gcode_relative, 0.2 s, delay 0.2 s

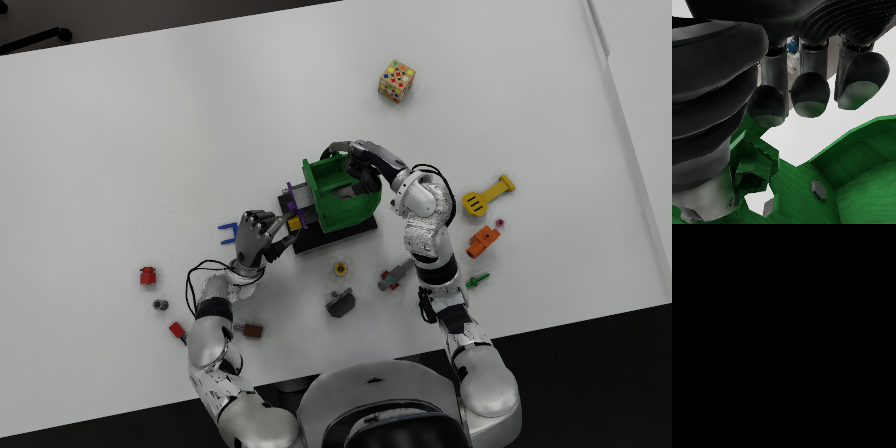R 369 3 217, -9 84 -54, -99 -12 -2, 49, tips -11 -70 135, -12 -133 134, 2 -77 89, 16 -82 84, 33 -86 75. L 332 79 123, 35 -93 -11, 40 4 92, 31, tips -5 75 134, -7 119 133, 3 80 84, 18 83 80, 32 84 73. Camera 136 38 864, 24 -4 -97, -17 -99 0

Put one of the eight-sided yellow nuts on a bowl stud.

T1 G91 G1 X0.0 Y0.0 Z0.0 A0.0 B0.0 C0.0 S34.9
T2 G91 G1 X-3.1 Y4.8 Z-3.3 A-1.0 B7.9 C0.0 S43.3
T2 M100 (thumb) -1.0 -3.2 1.0
T2 M100 (index) -0.8 4.2 0.6
